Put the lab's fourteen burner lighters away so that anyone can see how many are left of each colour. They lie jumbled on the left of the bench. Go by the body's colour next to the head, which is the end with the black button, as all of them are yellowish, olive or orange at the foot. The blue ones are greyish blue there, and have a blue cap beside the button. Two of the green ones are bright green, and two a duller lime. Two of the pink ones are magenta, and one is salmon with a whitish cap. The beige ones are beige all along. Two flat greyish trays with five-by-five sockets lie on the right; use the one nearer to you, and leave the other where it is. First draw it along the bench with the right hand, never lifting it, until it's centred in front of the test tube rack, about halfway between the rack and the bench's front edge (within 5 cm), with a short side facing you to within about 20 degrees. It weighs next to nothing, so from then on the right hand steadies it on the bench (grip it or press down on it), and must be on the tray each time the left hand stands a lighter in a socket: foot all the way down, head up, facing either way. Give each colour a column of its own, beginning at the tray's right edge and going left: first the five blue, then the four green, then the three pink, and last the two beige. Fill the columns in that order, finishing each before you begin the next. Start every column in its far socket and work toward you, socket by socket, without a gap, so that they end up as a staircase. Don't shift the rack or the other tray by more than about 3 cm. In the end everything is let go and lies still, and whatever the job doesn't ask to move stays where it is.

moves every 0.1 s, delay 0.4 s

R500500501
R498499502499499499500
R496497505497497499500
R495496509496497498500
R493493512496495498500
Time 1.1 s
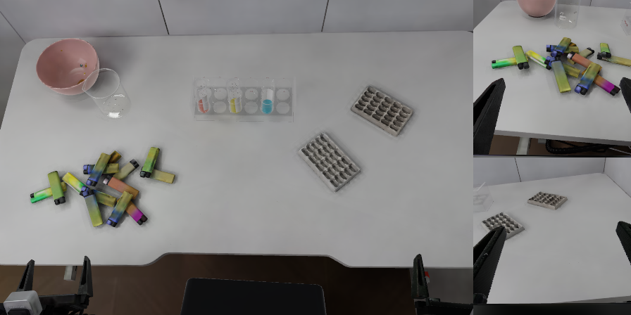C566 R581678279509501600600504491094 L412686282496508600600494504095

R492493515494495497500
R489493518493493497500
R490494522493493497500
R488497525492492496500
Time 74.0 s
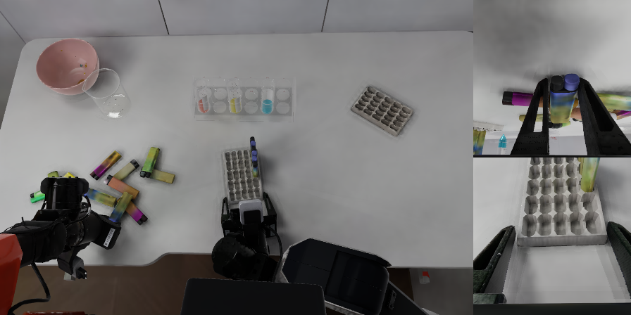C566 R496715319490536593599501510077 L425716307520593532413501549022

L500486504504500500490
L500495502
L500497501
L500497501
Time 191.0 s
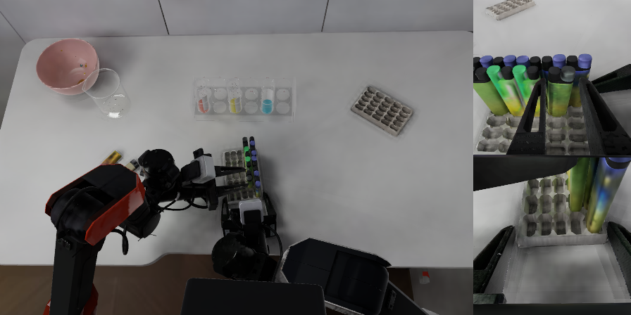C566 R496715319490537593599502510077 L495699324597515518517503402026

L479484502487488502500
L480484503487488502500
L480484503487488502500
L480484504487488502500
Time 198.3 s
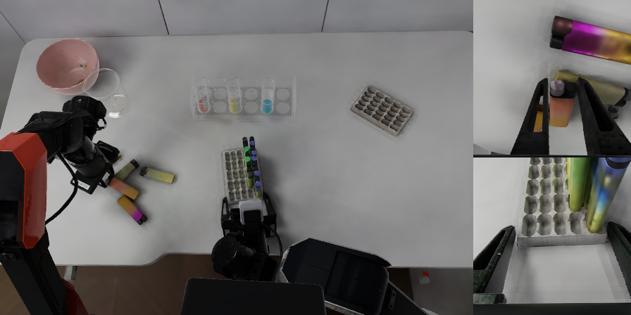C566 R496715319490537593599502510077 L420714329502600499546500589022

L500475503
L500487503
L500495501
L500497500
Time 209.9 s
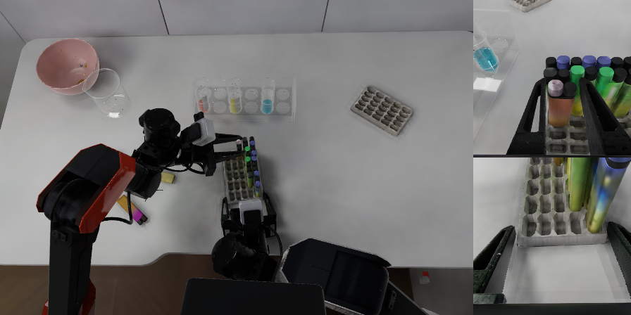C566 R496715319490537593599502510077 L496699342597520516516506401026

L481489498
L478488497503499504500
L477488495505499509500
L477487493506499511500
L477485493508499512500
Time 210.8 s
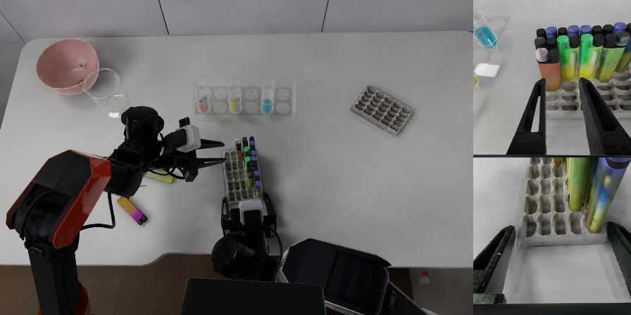C566 R496715319490537593599502510077 L483698337591537517512515402026

L478492488509502516500
L478493488509503516500
L478494487509504517500
L479495487508504517500
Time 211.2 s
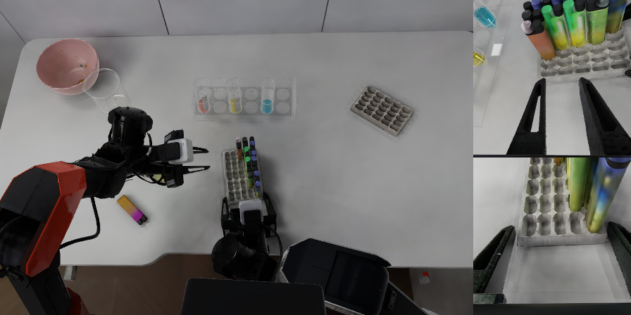C566 R496715319490537593599502510077 L474698332581555520504529404026

L480496486507505517500
L480497486506506517500
L481499486505507517500
L481500485504508517500
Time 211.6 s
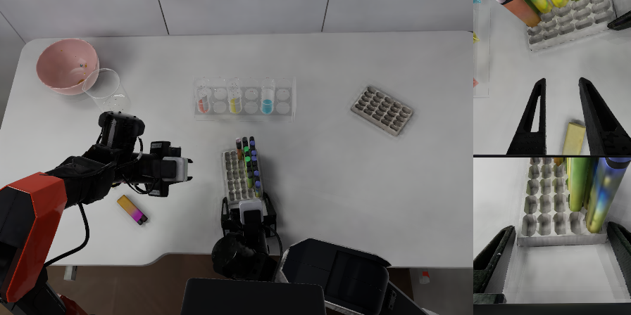C566 R496715319490537593599502510077 L466699328568570522491537408026

L483501485503508516500
L483501486503508516500
L484502486503509517500
L485502486502509517500
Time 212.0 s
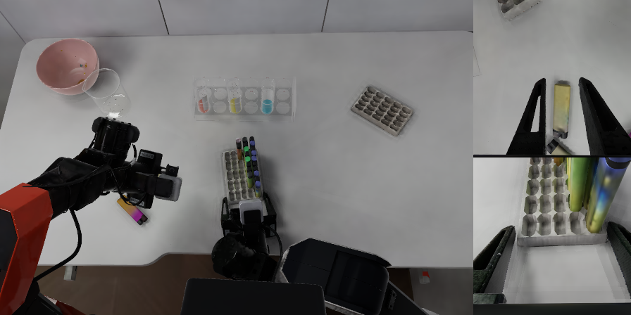C566 R496715319490537593599502510077 L457700322550584521472539412026

L487503487502510517500
L487504488501510517500
L488505488500511517500
L489506488500511516500
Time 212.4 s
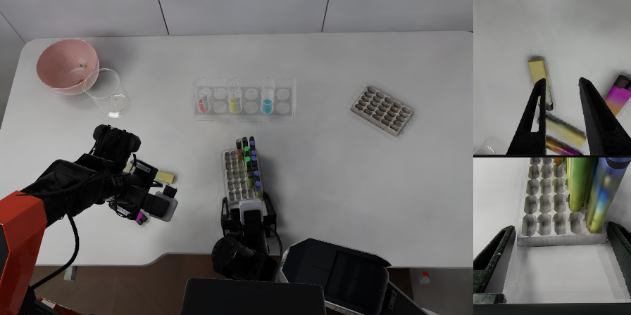C566 R496715319490537593599502510077 L449702316530594518453531418026

L492507490500511516500
L493508491499510515500
L497506493499508510500
L498507495498507509500
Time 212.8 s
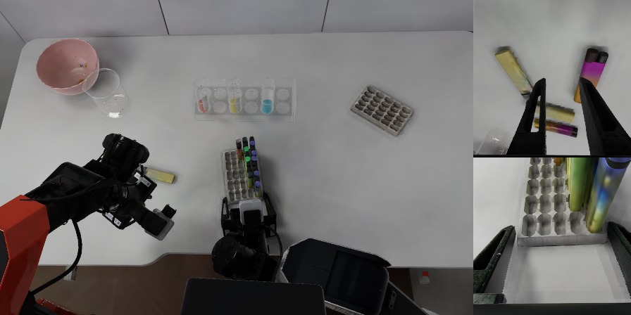C566 R496715319490537593599502510077 L443704312509598517436519426026

L498508496498508510500
L498509496498508511500
L500509497499505507500
L501510498498502502500
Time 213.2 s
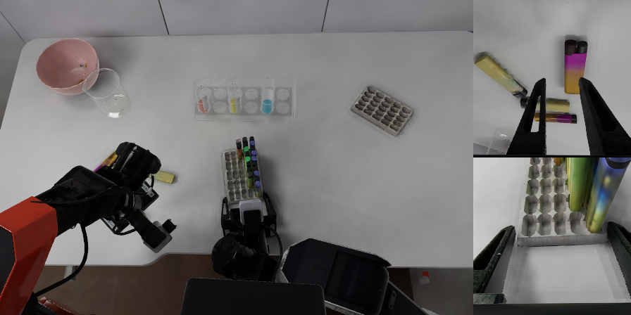C566 R496715319490537593599502510077 L440706310493598517425506435026

L501510499
L500507500
L500504499
hold
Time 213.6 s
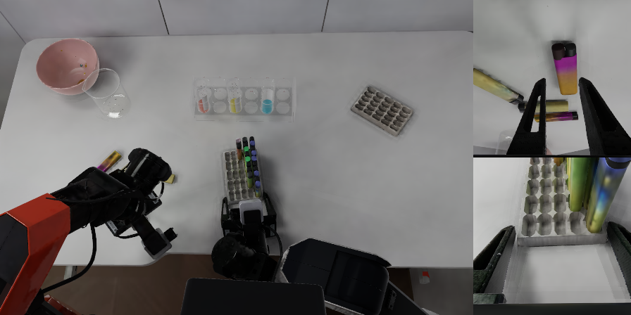C566 R496715319490537593599502510077 L439709309487598517421500439026

hold
hold
hold
hold
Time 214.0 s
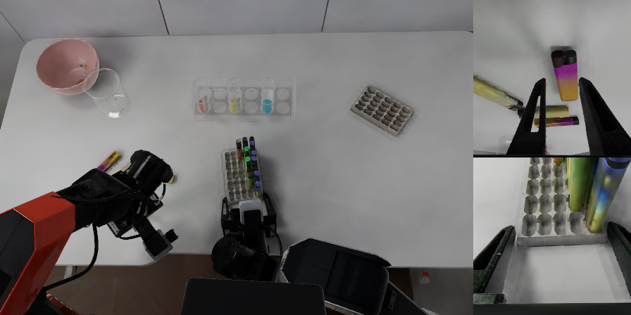C566 R496715319490537593599502510077 L439710309487598516421499439026

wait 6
L500502499500496500500
L499505499500491500500
L499507498499490500500
L499507498499490499500
L499509499499494500500
L499510499
L499510499
L499509499
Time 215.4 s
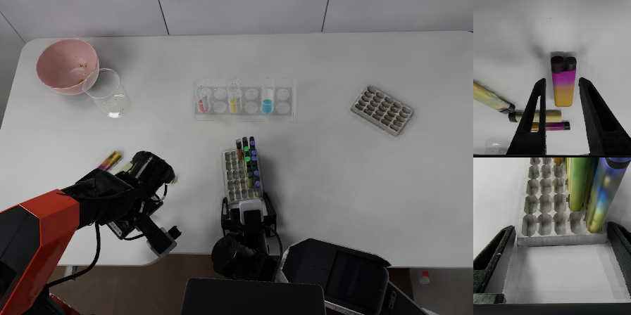C566 R496715319490537593599502510077 L439712308486598514429500429026

L499506500
L499504500
L500502500500500500475
L500501500500500500475
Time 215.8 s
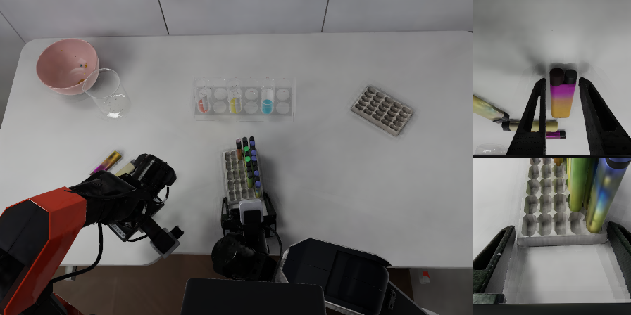C566 R496715319490537593599502510077 L439716308486598513430500428026

L499501499500500500479
L499501499500499500479
L499501499500499500479
L499499499
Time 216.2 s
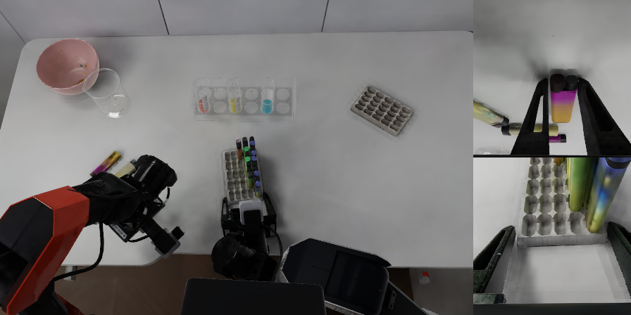C566 R496715319490537593599502510077 L439717308486598514430500428022

L500496499
L500489500
L500482501
L502472503
L502466503
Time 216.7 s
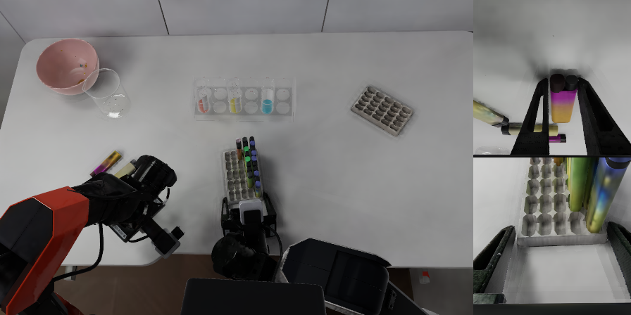C566 R496715319490537593599502510077 L439717308485598513431499428022

L502475504503500498490
L502487504503500498490
L501494502
L501496501
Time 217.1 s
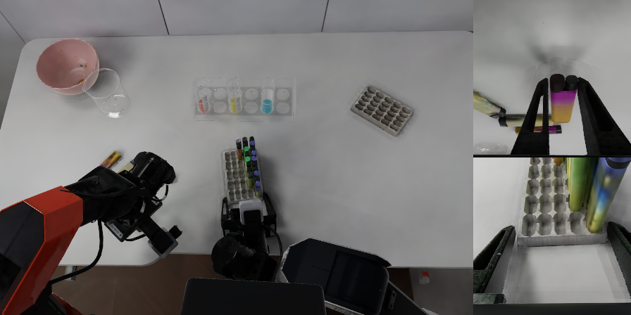C566 R496715319490537593599502510077 L438708307484598511431497428022

L501496502
L501497501
L500498501
hold
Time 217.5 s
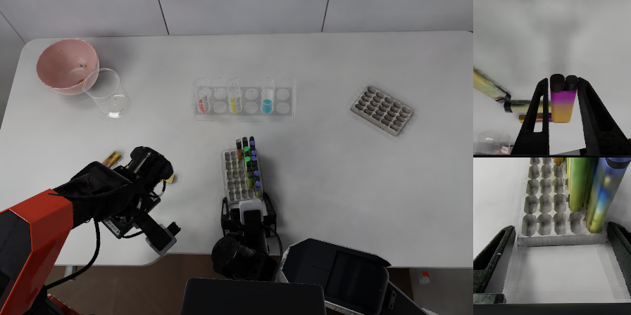C566 R496715319490537593599502510077 L439707308485598512431498428022

hold
hold
hold
hold
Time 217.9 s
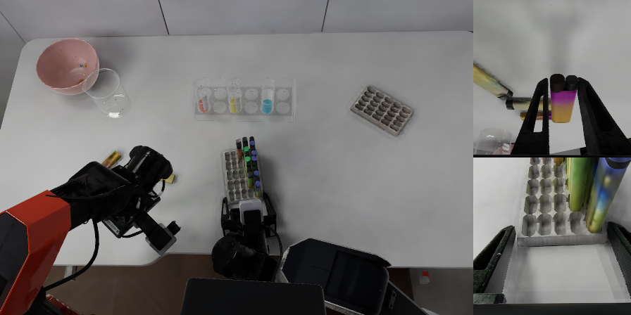C566 R496715319490537593599502510077 L439706308486598513431499428022

hold
L504499502500496493490
L508498503500492486490
L510496506501490483490
L511494508501491482490
L513494509500491482490
L515494510500491482490
L517493511500492482490
L519493512500492482490
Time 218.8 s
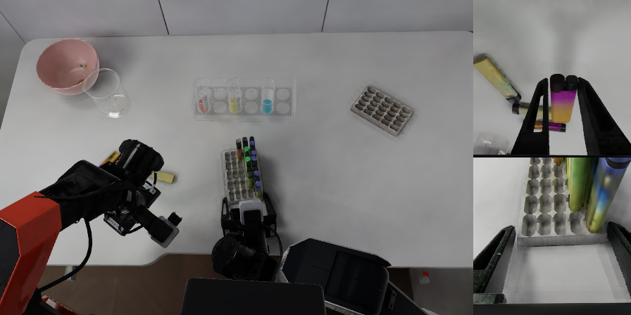C566 R496715319490537593599502510077 L444705310507599511440513421022

L521493513500492482490
L522493513500493482490
L523494513499494483490
L523495513498494483490
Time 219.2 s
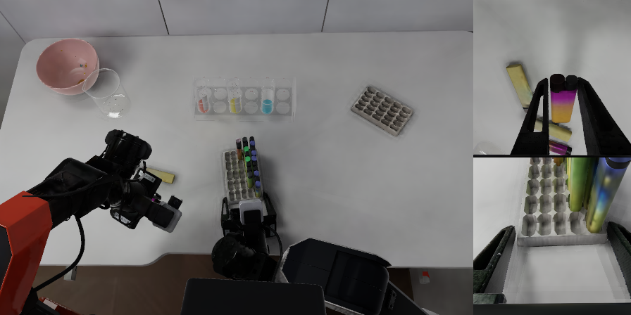C566 R496715319490537593599502510077 L452702313531594512455526415022

L525496514497495482490
L525498514497495482490
L525499514496495482490
L524500513495496482490
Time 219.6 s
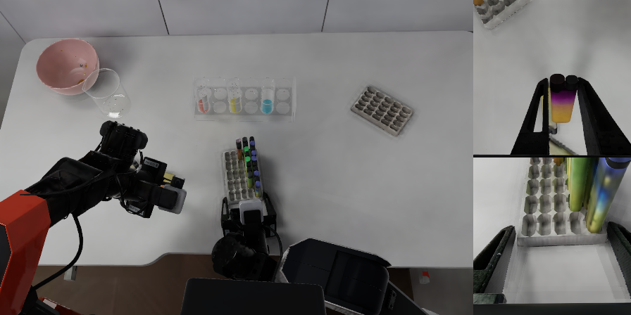C566 R496715319490537593599502510077 L462697319554583516472536411022

L525500513495497482490
L525502512494497483490
L525504511493498483490
L524505510492499483490
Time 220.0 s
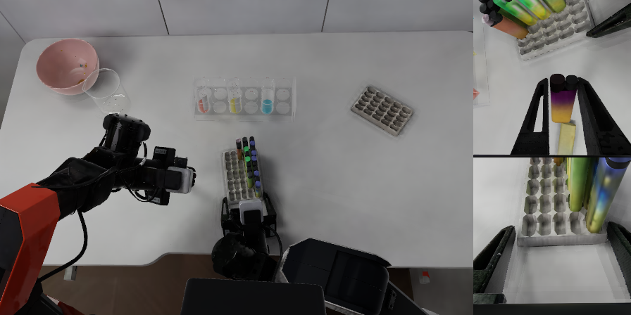C566 R496715319490537593599502510077 L473693324574565518489537408022

L524508509492500484490
L522511508493501486490
L515513504494501492490
L512514502495501494490
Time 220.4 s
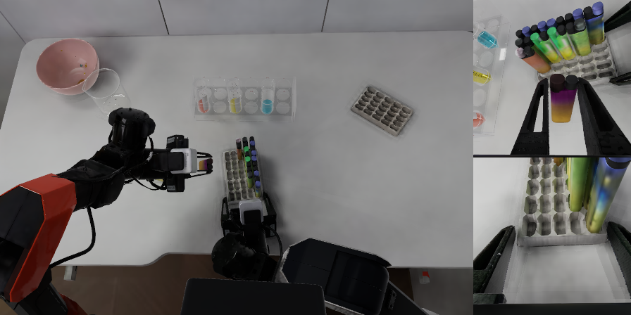C566 R496715319490537593599502510077 L482690330588545518503531405022

L513511502496501493490
L512511502496501493490
L509512500496501496490
L507513499
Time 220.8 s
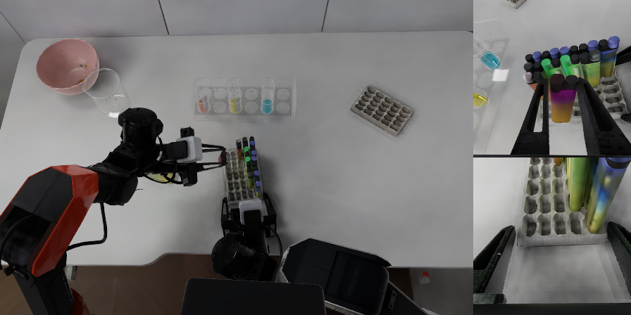C566 R496715319490537593599502510077 L488691333594530515508524403022

L507512499
L508511500
L508510500
L508509500
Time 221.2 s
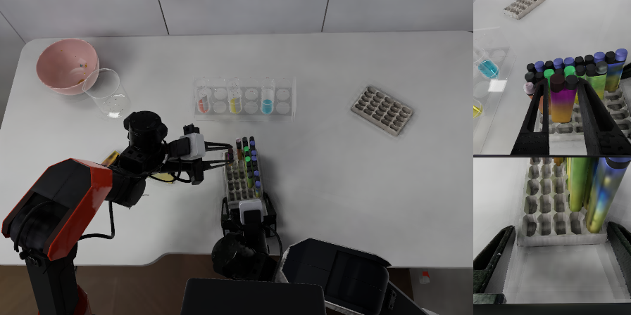C566 R496715319490537593599502510077 L491692334596525515509521403022

L506507500
L504505499
L503504499
L502503499
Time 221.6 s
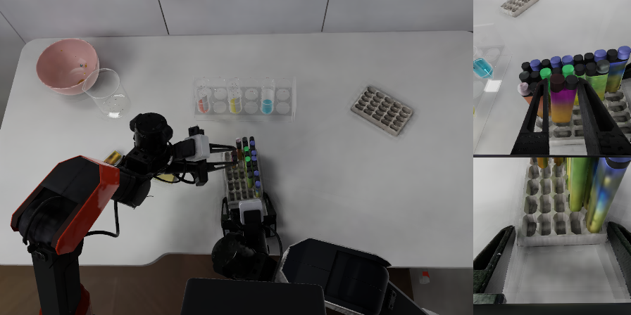C566 R496715319490537593599502510077 L493695334596525514509520402022

L502503499
L502503499
L502502499
hold
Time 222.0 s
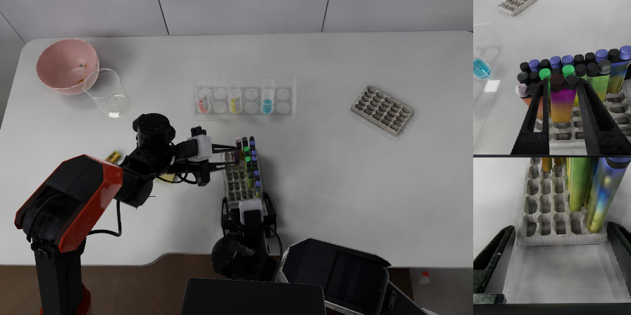C566 R496715319490537593599502510077 L493696335596525514509520402022

hold
hold
hold
hold
hold
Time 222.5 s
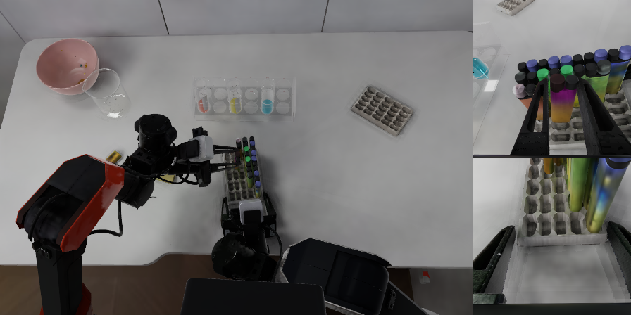C566 R496715319490537593599502510077 L494696334596525513508519402022

L504503502500500503490
L509506504500499505490
L508504502500500503490
L505504499
L501505500
L500507500
L499508501
L500507500
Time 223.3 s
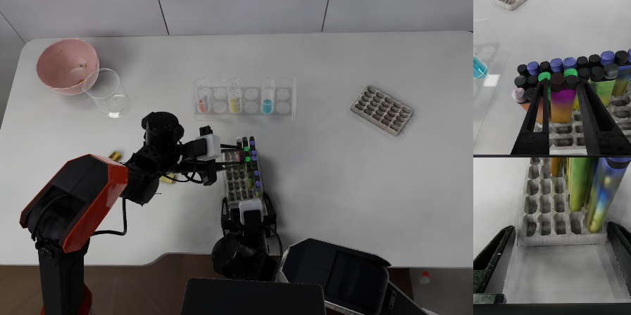C566 R496715319490537593599502510077 L496697335595529514508520402022

L500506501
L501505500
L501504499
L500505499498499499490
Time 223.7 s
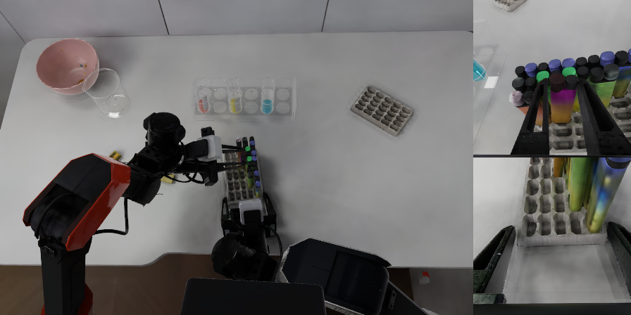C566 R496715319490537593599502510077 L497698335595529513508520402022

L499505498497499498490
L498506501494500497490
L497506504491500497490
L497506504493501498490
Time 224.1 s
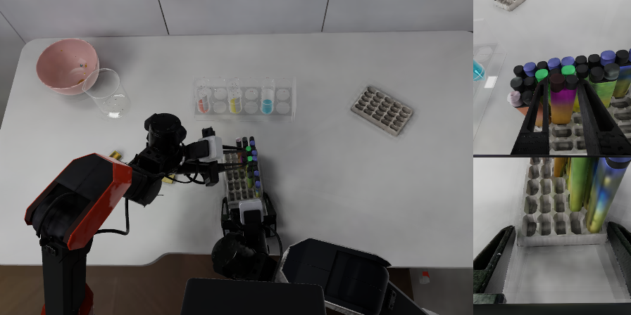C566 R496715319490537593599502510077 L497698335595528514509520402022

L497506503495501498490
L497505503496500498490
L497504502497500499490
L498504501
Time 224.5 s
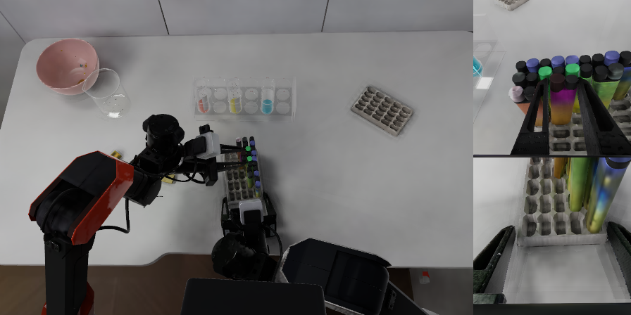C566 R496715319490537593599502510077 L496699336596525512510511401022

L498504501
L499504500
L499504500
L499504500
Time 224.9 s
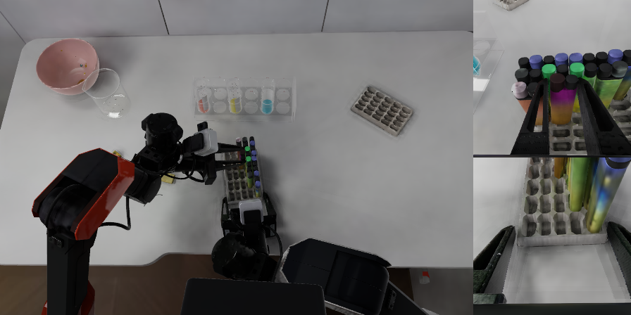C566 R496715319490537593599502510077 L496700337597523511510509401022

L499503500
L499503500
L500502500
L500502500
L500502500
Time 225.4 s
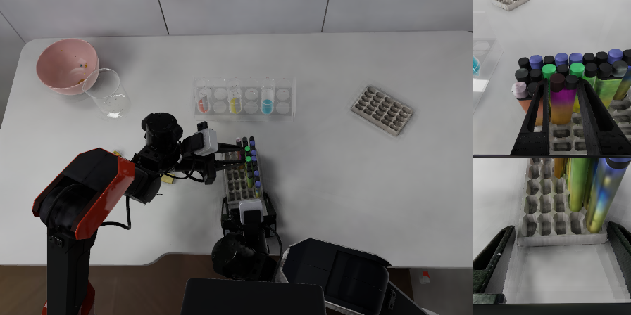C566 R496715319490537593599502510077 L496700337597523511509509401022

L499502500
L500502500
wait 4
L499502500500500500514
hold
hold
L501492500503500498492
L501489501503500498491
L501492500502500499494
L501493500
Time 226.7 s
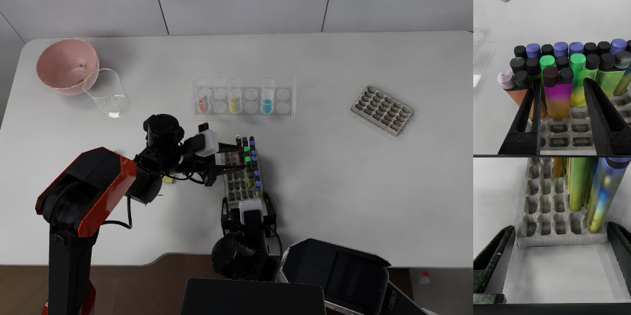C566 R496715319490537593599502510077 L496703336596525510509505401035

L500495500
L500497500
L497497500
L494496500
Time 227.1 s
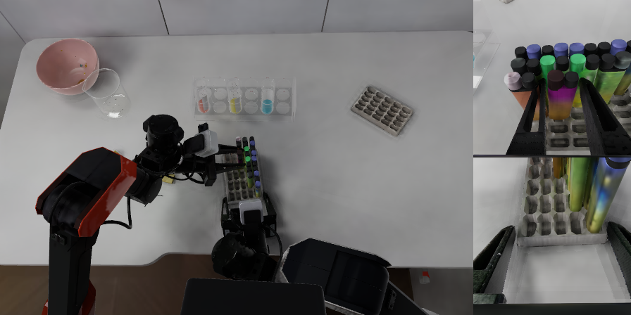C566 R496715319490537593599502510077 L496702337596524511510507401026

L488493499
L481490498
L475488499496494503500
L472487500492488505500
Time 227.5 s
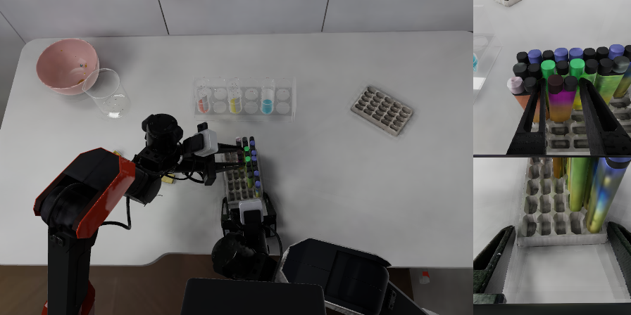C566 R496715319490537593599502510077 L495700336597524511509507401026

L469485500490486506500
L467483500490486507500
L466484501491485507500
L466484502491484506500
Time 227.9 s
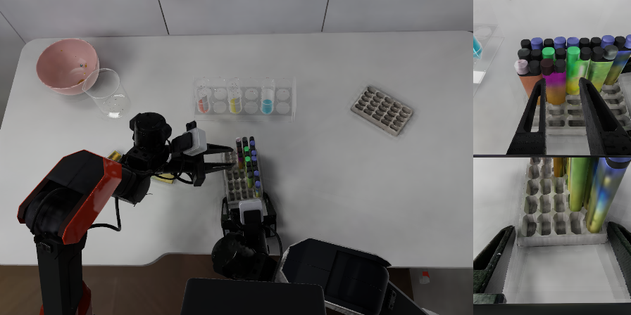C566 R496715319490537593599502510077 L488699336594529515516501401026

L465486502491484507500
L465488501491485507500
L465488502491485507500
L465491502490484507500
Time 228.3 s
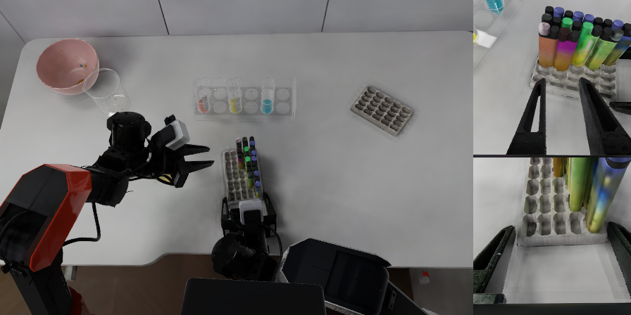C566 R496715319490537593599502510077 L474696335585545529538486409026

L466493502490484507500
L466495502490485507500
L466498502490486507500
L466500502490486507500
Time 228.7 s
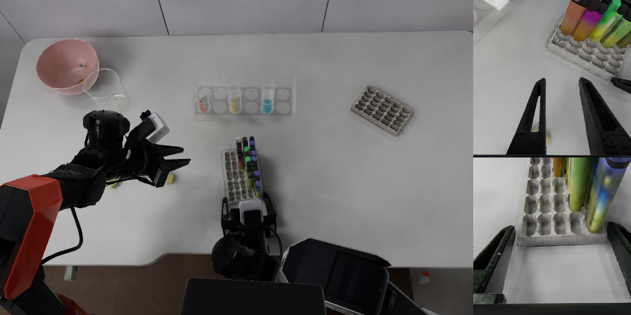C566 R496715319490537593599502510077 L463695335574557536555479420026

L466503501489485507500
L465505501489485507500
L465507501489486507500
L464509502488485508500
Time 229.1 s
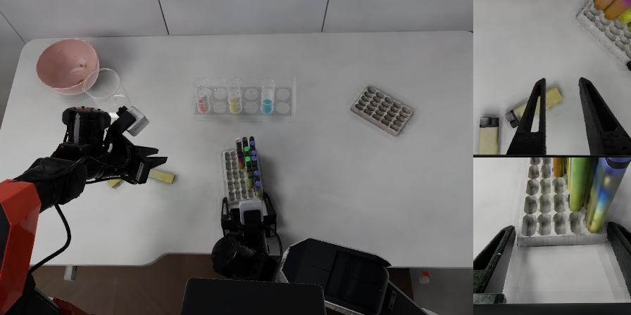C566 R496715319490537593599502510077 L449695335558572539574474438026

L463511502487485508500
L463514501487486507500
L462517500487485507500
L462518500487485507500
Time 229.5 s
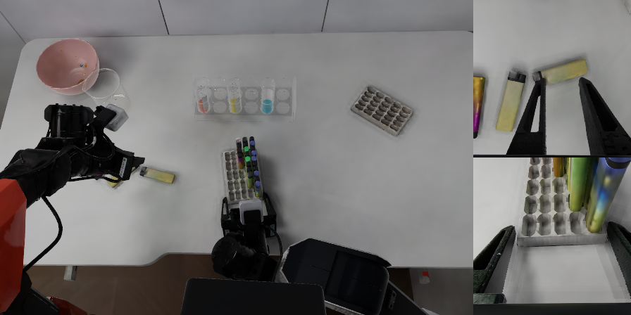C566 R496715319490537593599502510077 L438696335544582538586475455026

L476513501491491504500
L479513501492493504500
L478513499491492505500
L478513499491492504500
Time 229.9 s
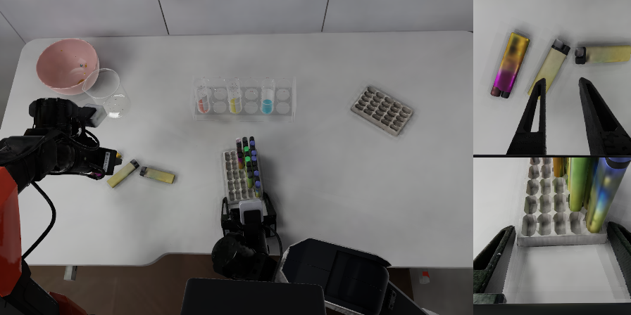C566 R496715319490537593599502510077 L424701335528591531595479475026

L487510500494495502500
L490510500494496502500
L490509500494496502500
L489509500494496502500
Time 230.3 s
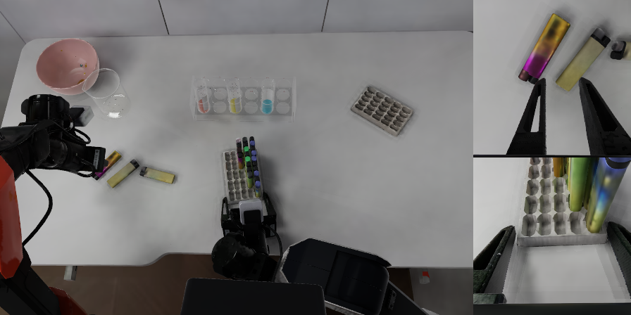C566 R496715319490537593599502510077 L417704335520595524598483486026

L490509500494496502500
L492508500495497502500
L496506500494476497500
L498505500492453493500
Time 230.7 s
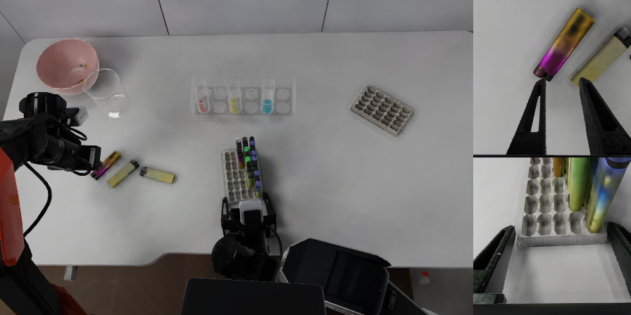C566 R496715319490537593599502510077 L413707335516597518599485493026

L498503500491447491500
L498503499492447491500
L498502500492447491500
L499502500492448491500
